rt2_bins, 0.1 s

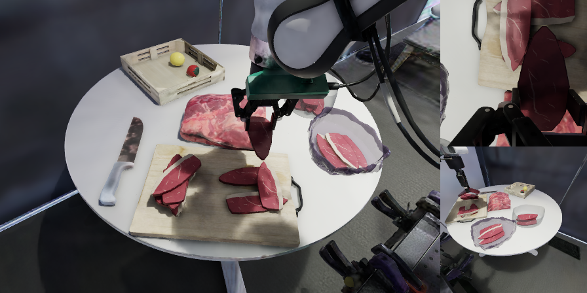R 545 116 182, 2 -1 -100, 55 83 0, 56. Camera 227 501 606, 54 -46 -71, -62 -78 3

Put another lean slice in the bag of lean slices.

0 132 117 128 128 128 127 178
